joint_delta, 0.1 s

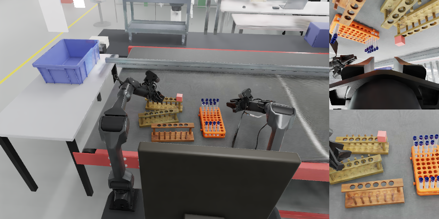R joints -20 112 -72 -91 -58 58, 491 -273 138, 67 66 -34, -70 72 1, 18. L joints -4 90 -81 -45 53 64, 403 139 254, 50 -62 -61, 78 63 1, 36. Camera -548 135 927, 78 -2 -63, -2 -100 0

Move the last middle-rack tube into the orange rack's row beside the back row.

R468499466478470528499
